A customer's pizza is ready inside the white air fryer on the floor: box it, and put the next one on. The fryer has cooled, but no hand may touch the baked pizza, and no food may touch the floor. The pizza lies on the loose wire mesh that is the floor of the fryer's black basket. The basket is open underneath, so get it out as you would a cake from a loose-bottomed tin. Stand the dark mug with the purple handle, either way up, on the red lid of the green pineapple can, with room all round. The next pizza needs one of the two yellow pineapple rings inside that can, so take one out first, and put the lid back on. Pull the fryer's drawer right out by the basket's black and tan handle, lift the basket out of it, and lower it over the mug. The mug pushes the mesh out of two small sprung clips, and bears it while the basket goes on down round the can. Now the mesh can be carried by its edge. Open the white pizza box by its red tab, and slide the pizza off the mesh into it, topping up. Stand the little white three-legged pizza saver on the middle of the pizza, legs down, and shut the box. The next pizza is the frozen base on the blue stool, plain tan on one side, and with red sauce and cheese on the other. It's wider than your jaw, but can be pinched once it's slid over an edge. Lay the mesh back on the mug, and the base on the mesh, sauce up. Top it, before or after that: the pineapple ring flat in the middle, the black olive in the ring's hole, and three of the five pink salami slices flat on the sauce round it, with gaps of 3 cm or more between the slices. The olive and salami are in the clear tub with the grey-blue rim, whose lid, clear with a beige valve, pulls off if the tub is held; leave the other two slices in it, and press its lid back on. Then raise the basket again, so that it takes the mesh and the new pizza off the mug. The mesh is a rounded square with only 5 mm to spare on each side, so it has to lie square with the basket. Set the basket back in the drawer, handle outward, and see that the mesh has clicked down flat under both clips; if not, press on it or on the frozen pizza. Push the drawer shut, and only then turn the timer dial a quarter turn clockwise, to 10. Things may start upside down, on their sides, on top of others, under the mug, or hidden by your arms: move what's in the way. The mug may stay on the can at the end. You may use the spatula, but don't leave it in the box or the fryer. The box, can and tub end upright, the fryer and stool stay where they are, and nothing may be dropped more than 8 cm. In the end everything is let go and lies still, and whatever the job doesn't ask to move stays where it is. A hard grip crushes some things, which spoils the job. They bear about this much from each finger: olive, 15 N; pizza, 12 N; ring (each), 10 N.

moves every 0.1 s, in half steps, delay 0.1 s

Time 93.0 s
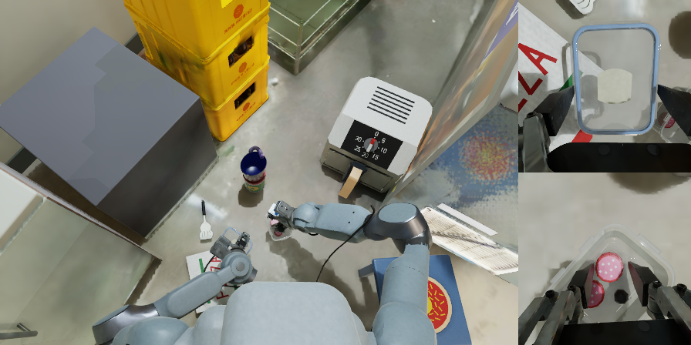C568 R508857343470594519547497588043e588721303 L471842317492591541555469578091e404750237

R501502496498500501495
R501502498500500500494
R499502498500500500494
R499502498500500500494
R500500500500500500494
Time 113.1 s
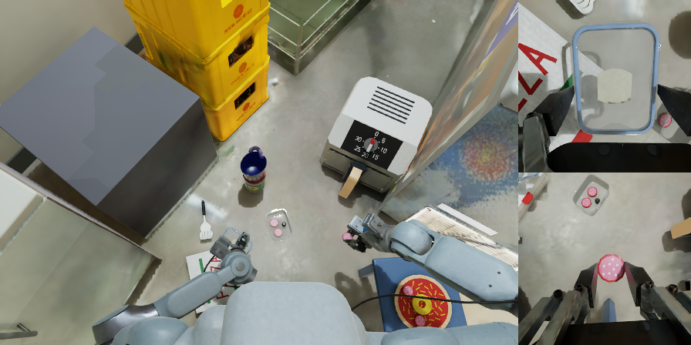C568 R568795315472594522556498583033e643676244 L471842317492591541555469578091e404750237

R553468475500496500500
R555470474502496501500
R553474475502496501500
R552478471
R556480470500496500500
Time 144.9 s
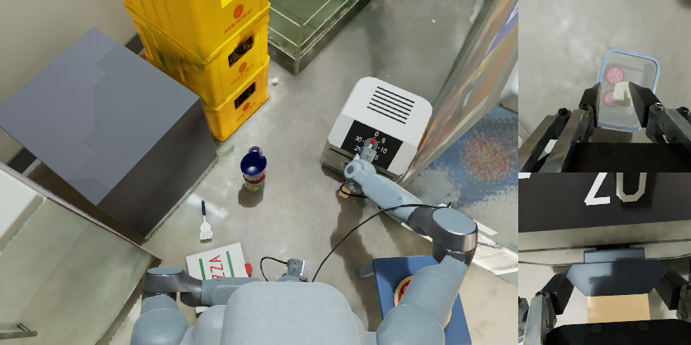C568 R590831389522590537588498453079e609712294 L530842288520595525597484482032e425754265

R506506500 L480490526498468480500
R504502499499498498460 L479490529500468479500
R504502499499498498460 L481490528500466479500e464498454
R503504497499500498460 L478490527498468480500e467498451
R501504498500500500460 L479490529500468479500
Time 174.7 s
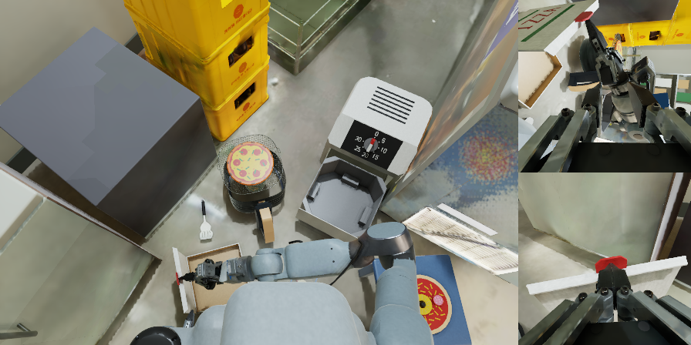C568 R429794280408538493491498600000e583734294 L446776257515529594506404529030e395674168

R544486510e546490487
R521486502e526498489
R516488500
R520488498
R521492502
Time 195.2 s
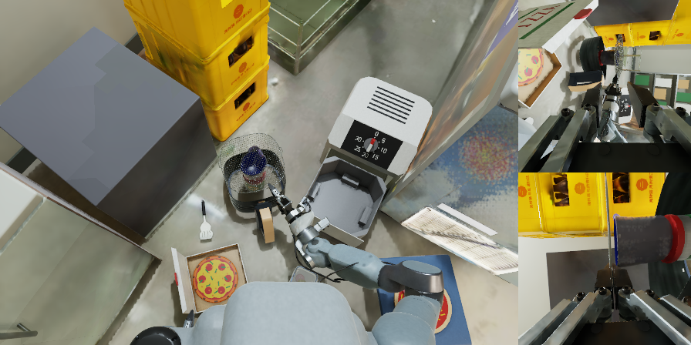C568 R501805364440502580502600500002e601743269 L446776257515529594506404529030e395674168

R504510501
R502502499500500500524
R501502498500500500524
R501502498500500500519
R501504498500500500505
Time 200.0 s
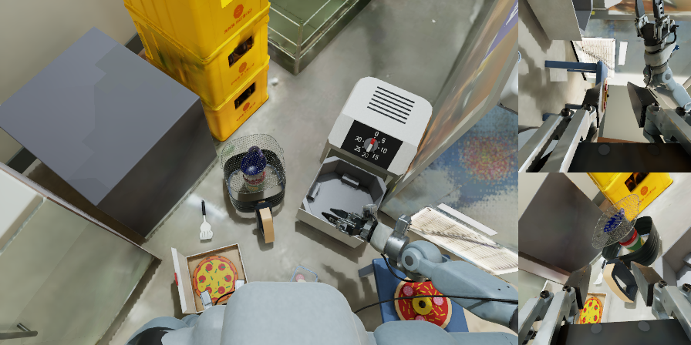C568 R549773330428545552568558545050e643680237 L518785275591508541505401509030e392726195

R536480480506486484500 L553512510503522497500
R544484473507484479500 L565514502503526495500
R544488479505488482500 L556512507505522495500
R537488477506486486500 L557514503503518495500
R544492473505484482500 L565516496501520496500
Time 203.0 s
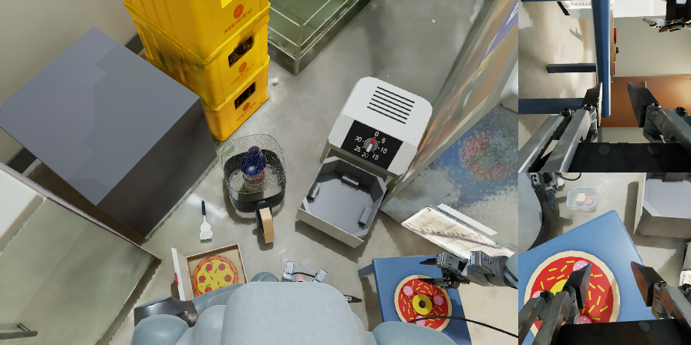C568 R618782285455589509527504596050e639652217 L576798265599498488498400501030e423759245

R540510478502490491500 Le493494521
R553516466501484487500 Le494494523
R561516460501482483500
R539510475501490489500
R535510476500490492500
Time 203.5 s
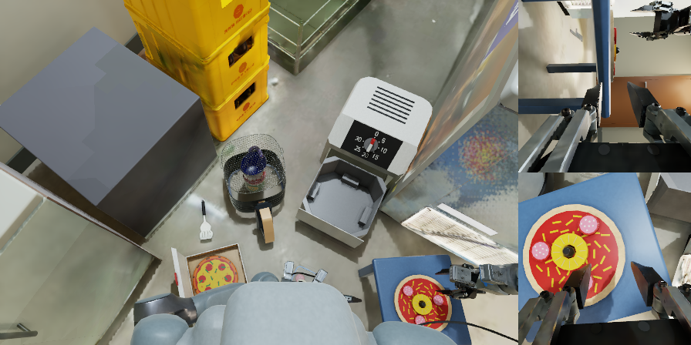C568 R630785278465593506515500599050e638650217 L576798265599498488499400501030e423758247

R551516467501484487500
R556516463500484485500
R539510475500490492500
R530508481500492494500 Le496496516
R531510479502490491500 Le496496516
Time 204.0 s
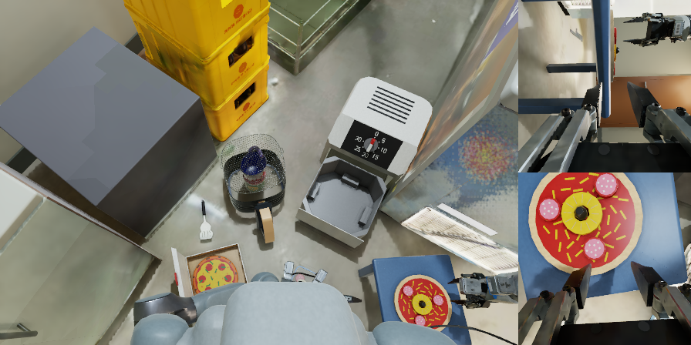C568 R640788272473596502502498600050e638649217 L576798265599498489498400501030e423758248

R528508480500492494500
R522506481499494496500
R519506486501494496500
R514506490501496496500
R512504490499496496500
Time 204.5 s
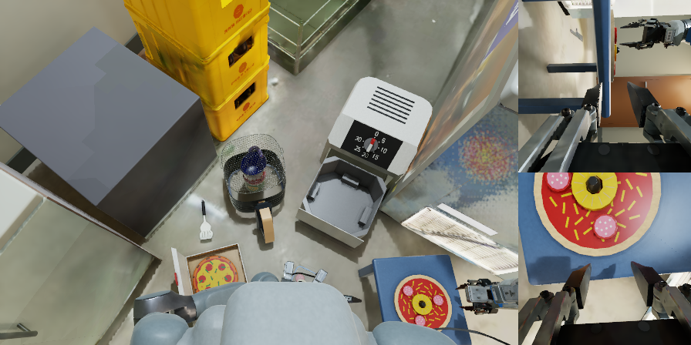C568 R646790268479598502495497600050e637648216 L576798265599499488499400501030e422758249

R512504490
R512504490499498498500
R514504490501496496500
R507504494
R501502496
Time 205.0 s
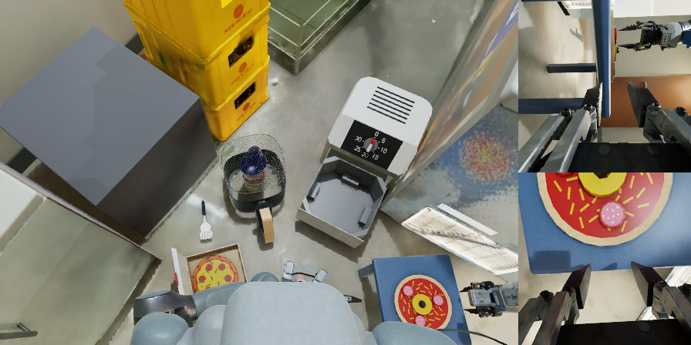C568 R650791266482598501492497600050e637648216 L576798265599498488499400501030e422758250

hold
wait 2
R489522499
R481544497
R472540496
R474524495
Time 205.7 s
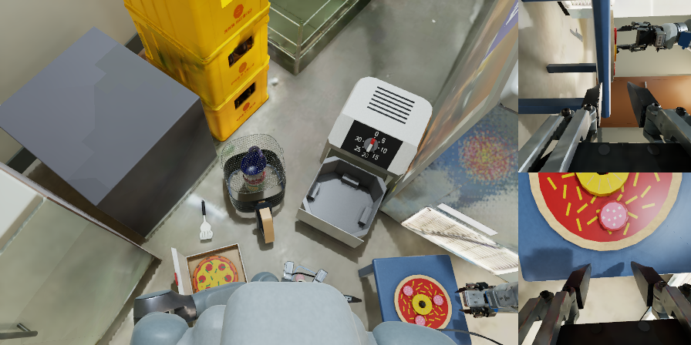C568 R647796266482598501492497600050e638650218 L576798265599498488499400501030e422758250

R476510496
R474504497
R474500497
R472498497
R472500497
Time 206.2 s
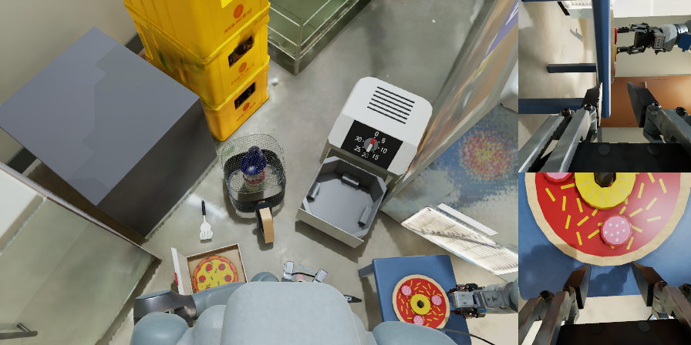C568 R642798265482598501492497600050e638650218 L576798265599498488499400501030e422758250

R472500497
R472500496
R472500496
R472500496
R472500497
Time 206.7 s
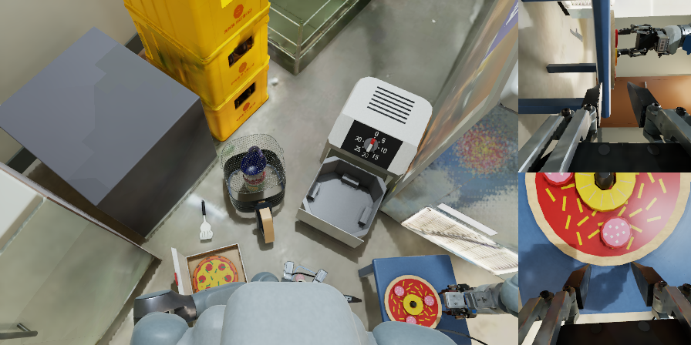C568 R635798265482598501492497600050e638649217 L576798265599498488499400501030e422758250

R472500497
R474500495
R474500495
R474500495
R472500497
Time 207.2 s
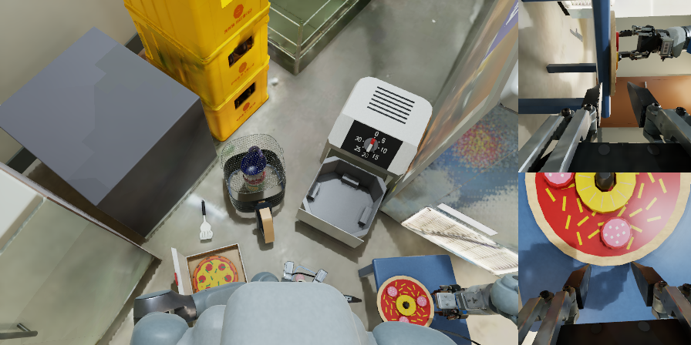C568 R629798264482598501492497600050e637648217 L576798265599498488499400501030e422758250

R472500497
R472498497e498492509
R472498496e498492509
R489474497
R506450500
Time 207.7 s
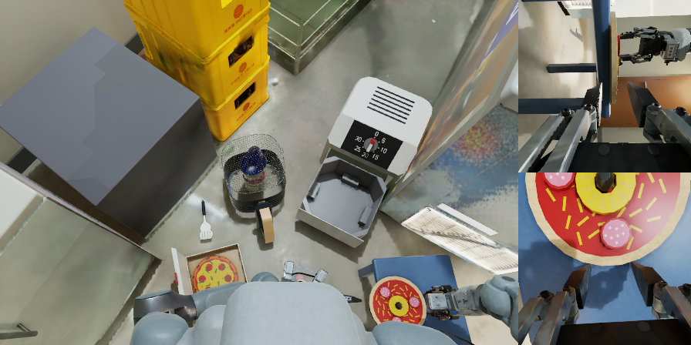C568 R623797263482598501492498600050e637646217 L576798265599498488499400501030e422758250

R520438505
R519438507
R510464506
R503490503
R496500501
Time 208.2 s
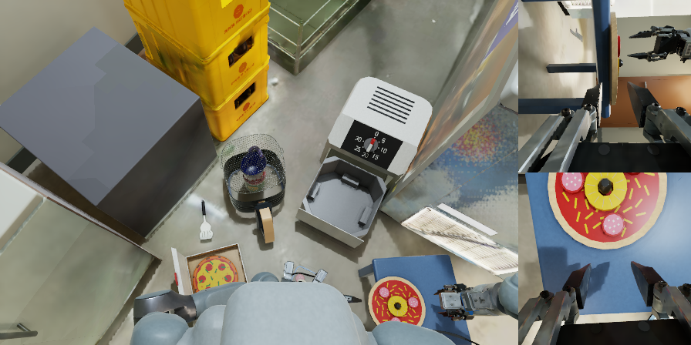C568 R627785264482598501492498600050e632639212 L576798265599498488499400501030e423758250

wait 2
L522500498
L546498495
L554494493500498500500
L548498493
L539502491
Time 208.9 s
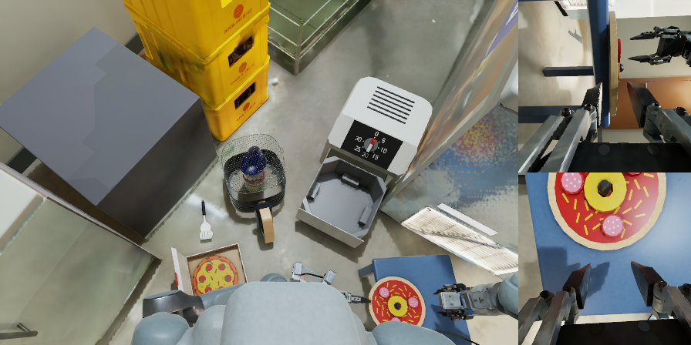C568 R627785264482598501492497600050e632639212 L584797264599499489499400501030e428760250

L536500494
L520502496
L508502498
L501502498500500500495
L503500497500500500495
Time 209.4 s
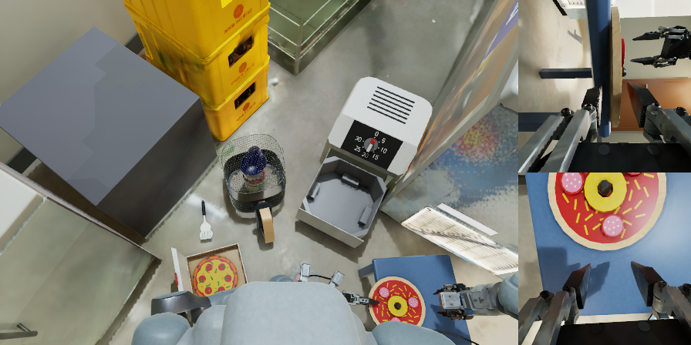C568 R627785264482598501492497600050e632639212 L589798263599499490499400501029e433761249

L503500497500500500491
L503500497500500500491
L501500498500500500491
L502500499500500500491
L500500500500500500492
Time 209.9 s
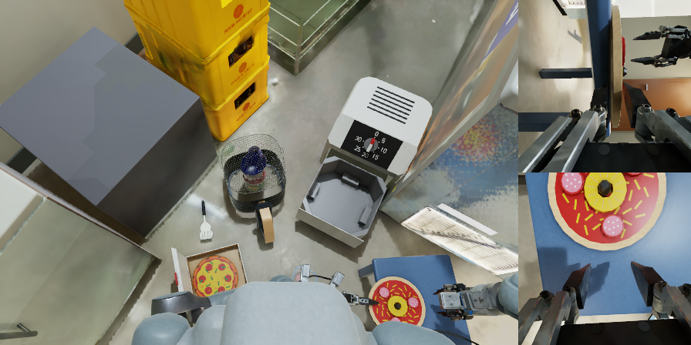C568 R627785264482598501492497600050e632639212 L589798263599499490499400501016e433761249

L500500500500500500493
L500500500500500500494
hold
hold
hold
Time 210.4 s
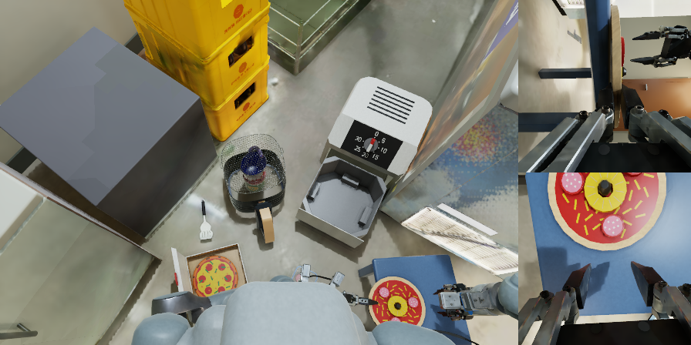C568 R627785264482598501492497600050e632639212 L590797263599498490499400501008e433761249

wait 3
L500490500
L500480500
L498466501
L501454502
L502440501
L502436501
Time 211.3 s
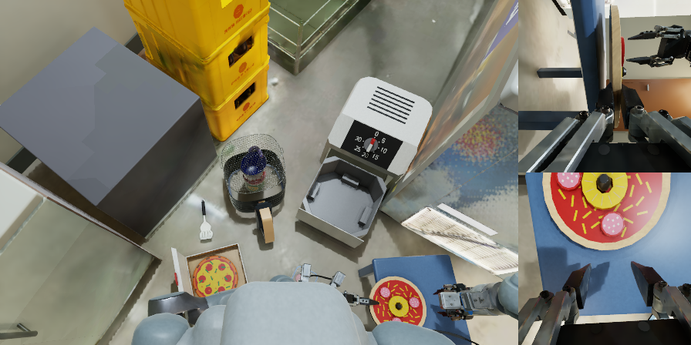C568 R627785264482598501492497600050e632639212 L589793263599501490501400501008e431761249

L501456502
L501476502
L500490500
L501490502
L501490502
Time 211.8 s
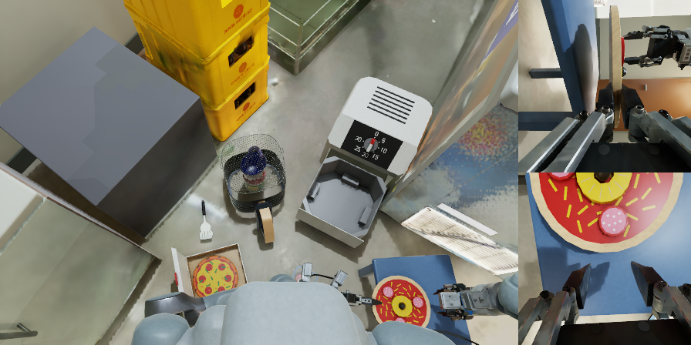C568 R627785264482598501492497600050e632639212 L589787263599500490500400501008e429760249

L501492502
L500494500
hold
hold
hold
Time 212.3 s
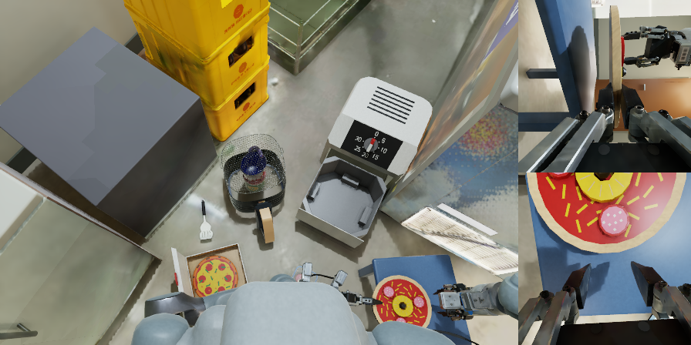C568 R627785264482598501492497600050e632639212 L589786263599499490499400501008e428760248

hold
L479498521500492500500
L457498539500484500500
L447498548499480502500
L448494546499480502500
L448492546500478500500
L448494544500478500500
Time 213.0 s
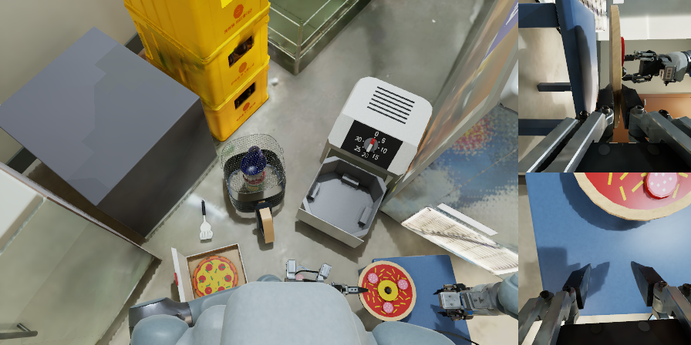C568 R627785264482598501492497600050e632639212 L578786274600500505500400501008e419757244

L447494542501480502500
L448492546501480502500
L449494548500480500500e473488462
L448496546498480501500e476488459
L447498546499478502500
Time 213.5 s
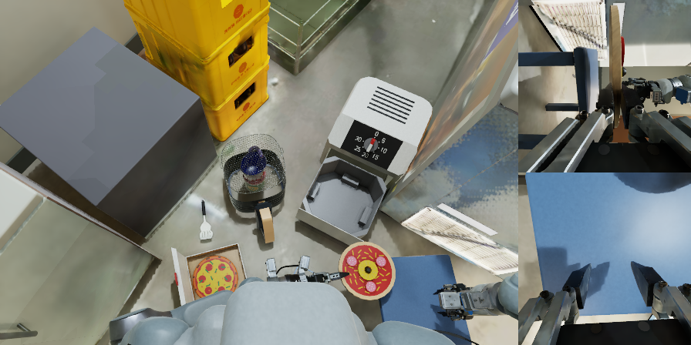C568 R627785264482598501492497600050e632639212 L564785286597501523500400502008e410754236

L448496546501480502500
L450496545501480502500
L449498548499480502500
L449500548499480502500
L450500550501480502500
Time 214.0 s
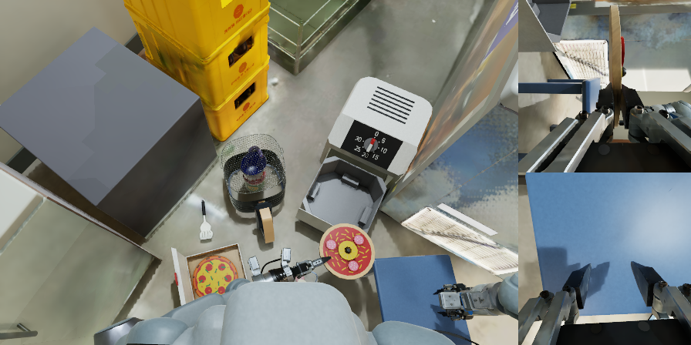C568 R627785264482598501492497600050e632639212 L551784299591503541502400503008e404750230

L450500550499480502500
L450502550499480502500
L451502549499482502500e495494474
L451502549499482502500e499496475
L450504551499480502500
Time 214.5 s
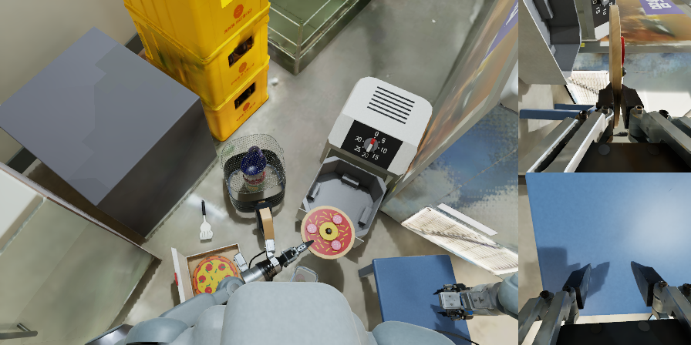C568 R627785264482598501492497600050e632639212 L537785312583505556503400504008e401748225

L452504551499480502500
L452506551497482503500
L452506551497482503500
L451506553499482502500
L453508553499482502500
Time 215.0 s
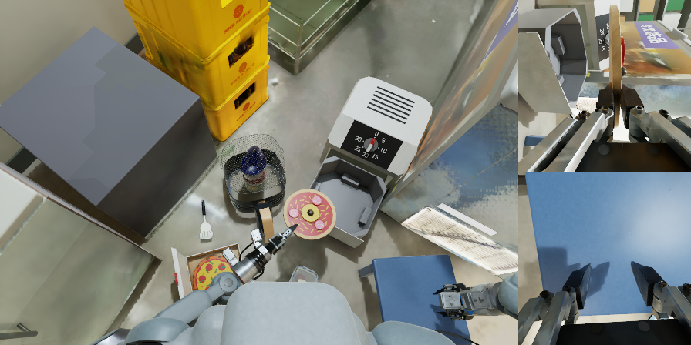C568 R627785264482598501492497600050e632639212 L525786326572508569504400507008e401747223

L451510555497482505500
L455510554497482503500
L455508554499482502500e518510489
L454510557497482503500e522512490
L451512555497480503500
